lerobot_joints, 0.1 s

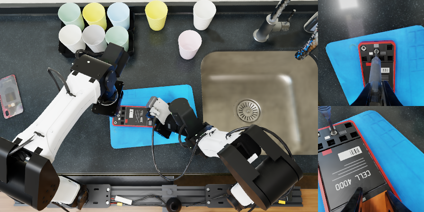R joints 38 98 26 34 -19 -16, 258 24 25, 37 71 -60, 89 -46 0, 25. L joints -23 96 75 -72 0 -102, 265 135 120, -4 2 -100, 98 -20 -4, 14. Camera 55 -14 887, 26 1 -96, 0 -100 -1
{"right_j1.pos": 38.1, "right_j2.pos": 98.4, "right_j3.pos": 26.0, "right_j4.pos": 34.0, "right_j5.pos": -19.2, "right_j6.pos": -15.6, "right_grip.pos": 26, "left_j1.pos": -23.4, "left_j2.pos": 95.7, "left_j3.pos": 75.3, "left_j4.pos": -71.6, "left_j5.pos": -0.3, "left_j6.pos": -101.9, "left_grip.pos": 14}

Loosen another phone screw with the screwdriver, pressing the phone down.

{"right_j1.pos": 38.2, "right_j2.pos": 98.7, "right_j3.pos": 25.6, "right_j4.pos": 33.0, "right_j5.pos": -18.8, "right_j6.pos": -15.9, "right_grip.pos": 27, "left_j1.pos": -23.6, "left_j2.pos": 90.5, "left_j3.pos": 74.7, "left_j4.pos": -71.3, "left_j5.pos": -0.1, "left_j6.pos": -107.6, "left_grip.pos": 0}
